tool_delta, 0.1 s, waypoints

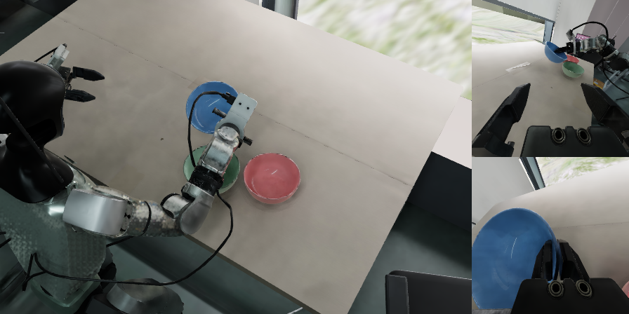R 4 916 818, 20 45 87, 87 33 -37, 8. L -337 866 868, 98 16 -9, -5 -21 -98, 82. Camera 1022, 0 80 61, 100 0 0

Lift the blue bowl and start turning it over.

R537463472530529486492 L522522528493505501500
